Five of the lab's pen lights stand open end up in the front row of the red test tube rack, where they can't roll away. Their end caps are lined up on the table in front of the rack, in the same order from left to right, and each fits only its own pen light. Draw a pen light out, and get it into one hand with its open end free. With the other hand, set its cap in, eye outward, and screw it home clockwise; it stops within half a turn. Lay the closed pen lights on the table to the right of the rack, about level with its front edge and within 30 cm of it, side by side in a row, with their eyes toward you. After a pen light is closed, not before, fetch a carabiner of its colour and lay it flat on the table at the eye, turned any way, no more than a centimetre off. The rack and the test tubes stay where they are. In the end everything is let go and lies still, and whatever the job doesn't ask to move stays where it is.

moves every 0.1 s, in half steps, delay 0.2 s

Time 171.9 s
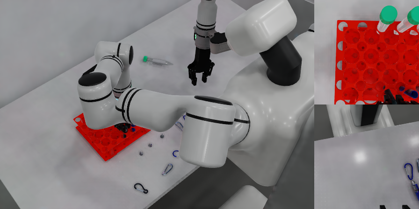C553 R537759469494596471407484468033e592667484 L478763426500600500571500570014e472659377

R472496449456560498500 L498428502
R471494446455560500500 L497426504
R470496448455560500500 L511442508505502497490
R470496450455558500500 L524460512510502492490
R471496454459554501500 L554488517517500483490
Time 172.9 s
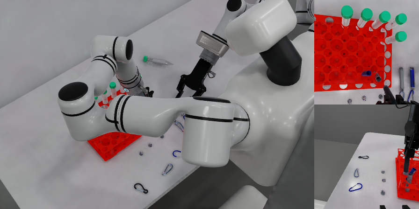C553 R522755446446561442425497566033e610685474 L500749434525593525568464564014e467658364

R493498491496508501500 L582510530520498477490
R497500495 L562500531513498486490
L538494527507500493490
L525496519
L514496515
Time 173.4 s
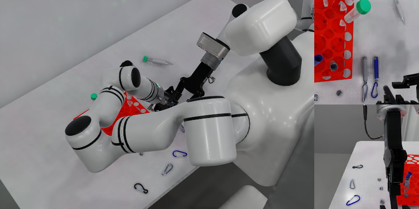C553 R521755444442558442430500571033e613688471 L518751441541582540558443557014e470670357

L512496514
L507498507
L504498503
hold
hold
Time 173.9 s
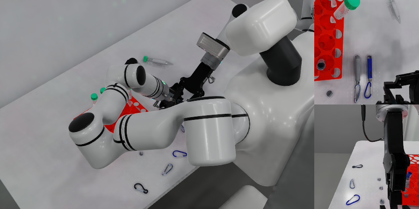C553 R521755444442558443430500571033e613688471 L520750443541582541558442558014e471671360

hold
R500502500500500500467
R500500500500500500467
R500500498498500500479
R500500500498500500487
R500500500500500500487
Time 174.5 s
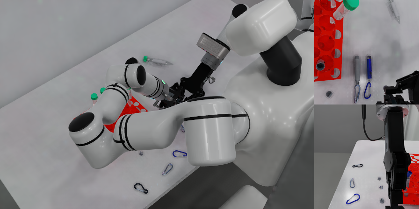C553 R521755444442558443430500571014e613688471 L520750444541582541558442557014e471671360

R500498500500500500487
hold
hold
hold
hold
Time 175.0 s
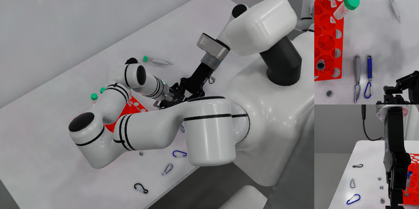C553 R521755444442558442429500571014e613688471 L520750443541582540558442557014e470670359

L500498500500500500514
L498496498500500500506
L490480490
L478468484
L468482476495498505500
L463502467490498510500
L448532450480500521500
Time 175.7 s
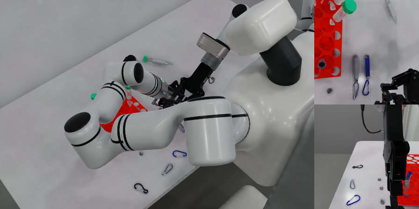C553 R521755444442557442430500571014e613688471 L518745441541582540559443558019e469668358

L437552440475500528500
L425568428468502533500
L420574421465502537500
L422572424468500535500
L431566431470500531500
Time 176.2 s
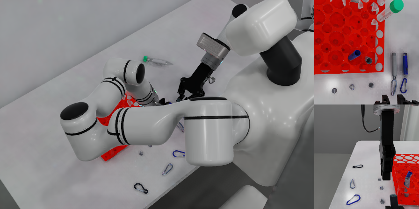C553 R521755444442558442430500571014e613688471 L503759425519596518569474568019e468664362

L446560448476500524500
L462554461482502519500
L481544480492500511500
L493536493
L498526500
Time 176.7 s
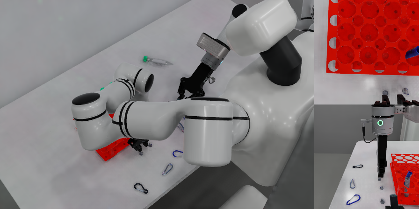C553 R521755444442558442430500571014e613688471 L491773412500600500572500569019e471666368

L498520498
L498518498
L496518497
L496512497
L496504497
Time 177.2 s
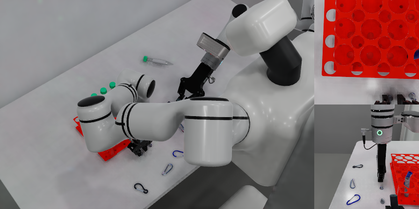C553 R521755444442558442430500571014e613688471 L491778413500600500572500570019e472669369

L496502497
L496502497
L496502497
L496502497
L498502498
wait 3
L498500500500500500481
L500500500500500500481
L500500500500500500491
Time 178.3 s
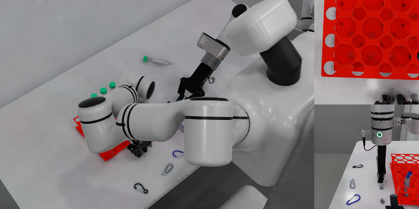C553 R521755444442558442430500571014e613688471 L491778412500600500572500570010e473669369

hold
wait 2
L502478500505500493498
L502456500512500488498
L513436520520498481498
L526428535525498474498
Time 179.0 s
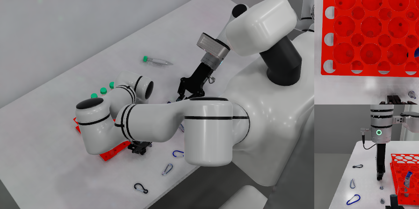C553 R521755444442558442430500571014e613688471 L492774413504600504572494569002e471668365

L552420564532498467498
L566418574535498463498
L575420580535498463498
L571426573532498467498
L558444561523498475498
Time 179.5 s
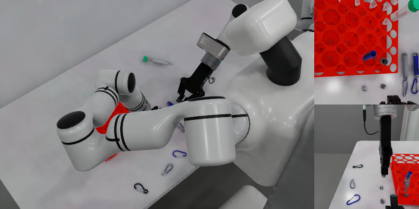C553 R521755444442558442430500571014e613688471 L506755428531590531565456562003e466664355

L552462552513498484498
L539478535507500493498
L526486527
L517492519
L517494517
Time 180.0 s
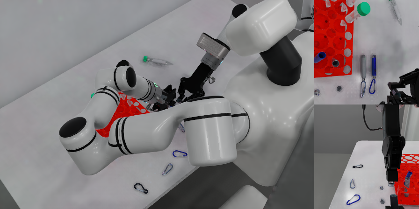C553 R521755444442558442430500571014e613688471 L516746439541581541558442557003e468667354

L510496510
L503498505
hold
hold
hold
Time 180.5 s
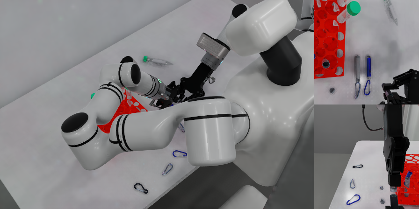C553 R521755444442558442430500571014e613688471 L518746441542581541558441557003e468667357

hold
L502498500504498503498
L504502503505494505498
L506506501504498503498
L506508503
L505508505
L505508505
L507510507
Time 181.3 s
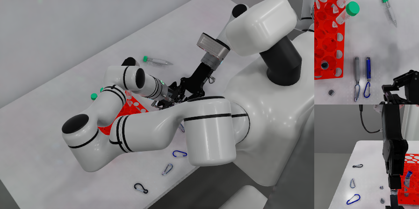C553 R522755445442558443430500571014e613688471 L519747442539581544558441556002e468668356

R496498497 L507512505
R496496497 L505510505519536521498
R495494495 L506508503536572541498
R495492493 L504506503541584546498
R493490493 L502504500539584547498
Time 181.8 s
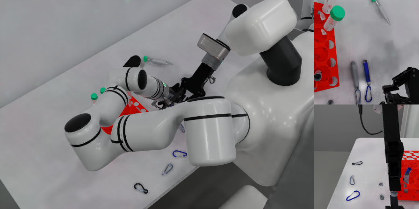C553 R522757446443560444430500571014e613688471 L520749444539581544583449521002e469668358

R493488493 L500502500539582547498
R493486491 L500502498539584547498
R493488491 L500502500539584547498
R493490493 L500504500539584547498
R495490493 L500504500539584547498
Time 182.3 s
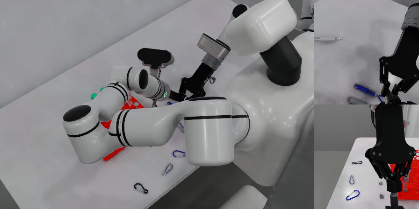C553 R522757446443559443430500571014e613688471 L520749444538581544583491445002e468665361

R495490493 L498504500539584547498
R495490493 L498502500539584547498
R495490491 L496502499539584545498
R495490491 L496502499537584545498
R495490491 L494504501537582543498
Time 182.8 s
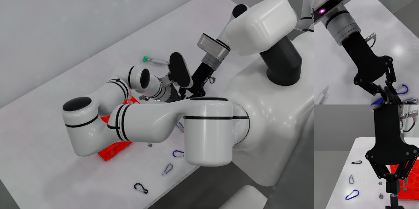C553 R522757446443559444430500571014e613688471 L521750444538582543510543410002e467662363

R495490491 L500500500500500500498
R495492491 L500500500500500500498
R495492491 L498498500512526514498
R495492491 L498498498505508505498
R497492491 L498498498
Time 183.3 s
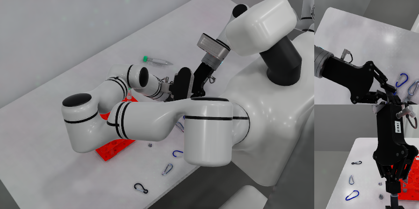C553 R522757446442559444430500572014e613688471 L520749444538582543474554420002e467660364

R497494491 L498498498
R499496494 L499496496
R499496494 L499496496
R499498496
hold
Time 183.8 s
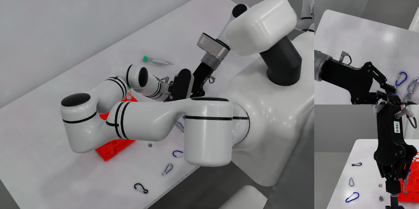C553 R522756445442558443430500571014e613688471 L520748443538582543474554420002e466660363

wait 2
R502502500 L500496498500500500531
R504506501 L498494498500500500531
R505512509508492499490 L492482490495492495523
R504512515514482500490 L482478477489482492507
R508522526529466499490 L479480468484462489500
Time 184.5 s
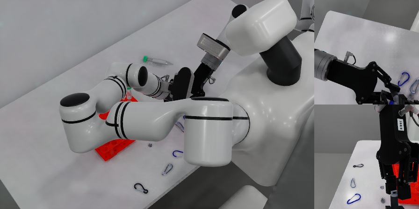C553 R521755444443557441428499569014e610687472 L520747442538582543477553419030e466658362

R513532533539456497490 L475492455476450488500
R511532541547448498490 L474508441468436484500
R513534545549442496490 L469516432462424483500
R510532546551440497490 L471524424462420485500
R506530546551440499490 L472524428466418486500
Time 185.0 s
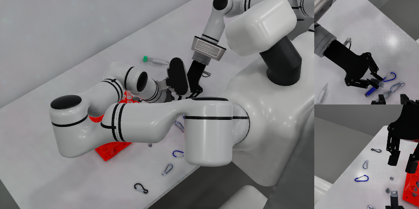C553 R523759448467575442406483530014e596680477 L514746431529587539530530410032e464655355

R509530544551440499490 L474524428469416489500
R508530546551440499490 L474526427471412489500
R506526546551440501490 L476528427475412490500
R504524545551440501490 L476528429477410490500
R501524543546444502490 L478530429481410493500
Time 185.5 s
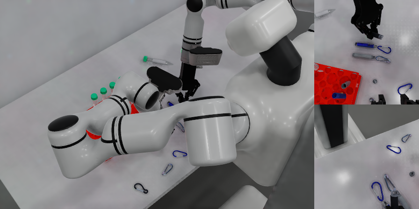C553 R525766456495596472408485464014e579672476 L505753410510595528594500466032e466662345

R499522540542448501490 L480532430485408495500
R500530536532460502490 L480534430488408498500
R497536530526470502490 L479536431490406498500e540556458
R496534524516484503490 L483536434494410499500e544554455
R495528515506494501490 L483536436497416504500
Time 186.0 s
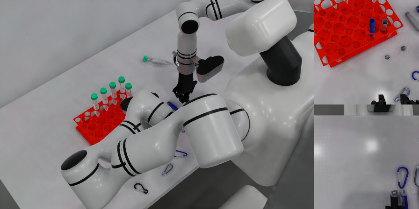C553 R526772461501600497427498432014e573670473 L499761394495598518591497542032e472674336

R497524520 L487530447499430504500
R499520518 L493524458500442502500
R497516516 L493516472500458500500
R499516518 L495512481500472500500
R499510520 L495504493502486502500
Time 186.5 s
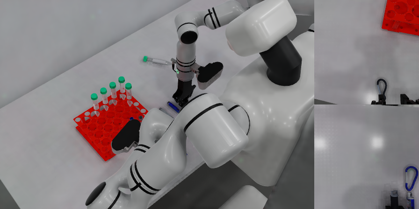C553 R526777461501600497429499429014e572673470 L495768381485598509553500585032e482684328

R501506520 Le496496501
R499504520 Le491494505
R499504520 L497498506
R499502520 L499498506
R498502522506502503490 L499498504
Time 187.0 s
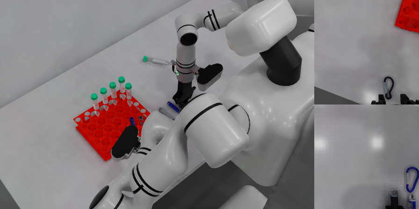C553 R526778461501600498429499429014e572673469 L494769380483598508548501588032e484685327

R499502516
R500500510
R499500504
hold
hold
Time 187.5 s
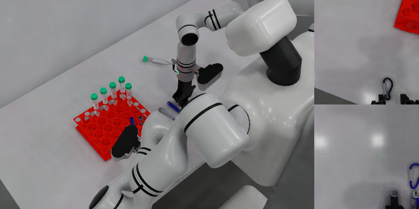C553 R526779463500600499429500430014e572673470 L494769381483598509548500588032e483685327

hold
R500498500500500500521 L486504508500498500500
R500494500500500500521 L473510516500494498500
R500476500500500500517 L469522517500494500500
R500460500 L476530512
R508454512 L489528506
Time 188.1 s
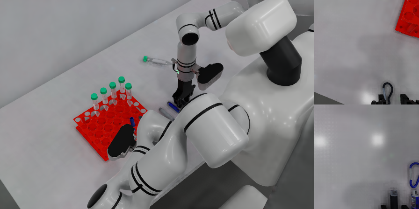C553 R526777463500600500429500430033e574672472 L491771383483598509545500589032e483684328

R519454520 L497522504
R545462542 L500518502
R563470558 L500516500e495498505
R579474572 L500514498e495496507
R579474572 L498512500
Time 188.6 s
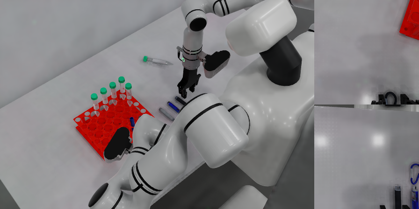C553 R533767470499600500429499429033e581667479 L490777384483598509545500589032e483685328

R570478563 L496506499
R558480553
R539486533
R526490525
R510496510
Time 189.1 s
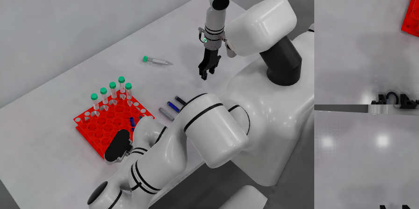C553 R549762484500600500429500430033e596662488 L489778383483598509545500589032e483685329

R504498503
hold
hold
hold
hold
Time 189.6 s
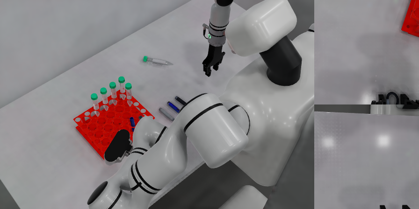C553 R550761485500600500429500430033e599661488 L489778383483598509545500589032e483685329

L502504500500498500467
L502506500500498500467
L500504500500500500479
L500502500500500500479
L500502500500500500479
hold
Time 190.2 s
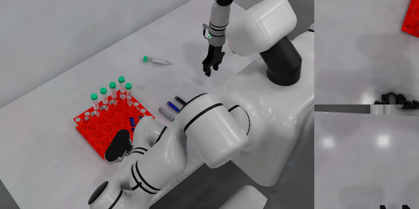C553 R550761485500600500429500430033e599661488 L489778384483598509545500589021e482685330

L502484500
L502466500
L513466520500506500490
L522478536500512500490
L551488572502522498490
L567494593502530500490e504520608
L582498612500534500490e514518628
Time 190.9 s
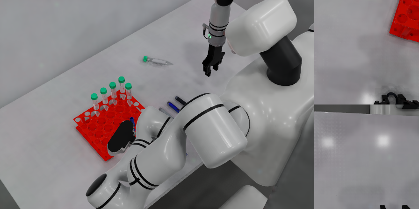C553 R550761485500600500429500430033e599661488 L494773390484598510551500586021e482686339

L583496620500536500490
L588494623502536498490
L587494619502536498490
L587496617500536498490
L591494619500536498490e552462621
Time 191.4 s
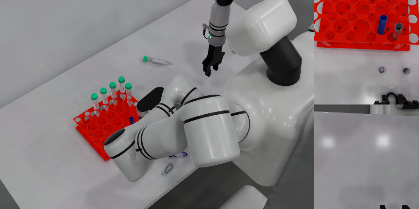C553 R550761485500600500429500430033e599661488 L513772418487598514575501566021e489687367

L586494612502534498490e553450615
L579492609504536501490
L564496588502528500490
L557500571500522500490
L531514546500512500490e537442557
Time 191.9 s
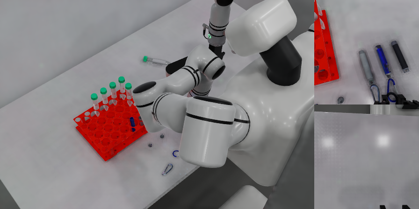C553 R550761485500600500429500430033e599661488 L533772447493598517592500540021e503678392

L508518538502508500490
L492520521
L491514515
L495512507
L494510509
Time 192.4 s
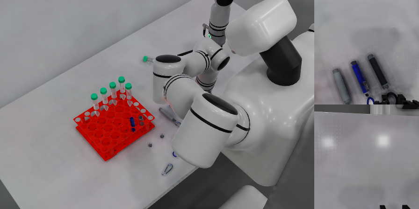C553 R550761485500600500429500430033e599661488 L535776453494598517593500536021e510670401

L497504506
L501500504
hold
hold
hold
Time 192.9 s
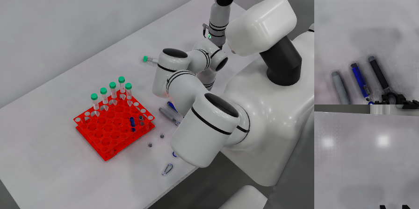C553 R550761485500600500429500430033e599661488 L534777454494598518593499536021e511668403

hold
L500498500500500500514
L500494500500500500511
L500474500500500500508
L498456500
L479446494500494500500
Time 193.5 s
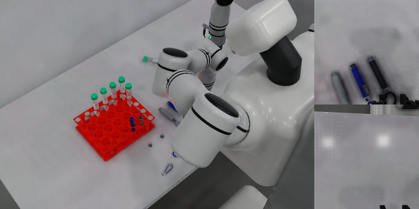C553 R550761485500600500429500430033e599661488 L535776453494598518593499536031e509666403

L462446487498486500500e455448504
L427444473494476497500e432444492
L403444465493468495500
L376450456491460494500
L372456454489456494500
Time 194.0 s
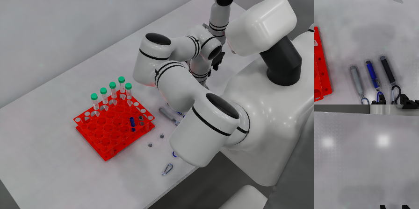C553 R550761485500600500429500430033e599661488 L524763448495599513587498549031e497656401

L368472453489456494500
L370484453491458492500
L384494458491462492500
L397496464493466495500
L431508474495476495500
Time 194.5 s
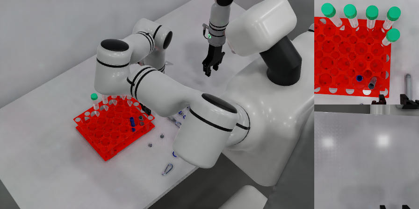C553 R550761485500600500429500430033e599661488 L493756437498600503565499576031e480651390

L453518480496484497500
L482528489496490497500
L497532495
L504528499
L503522496
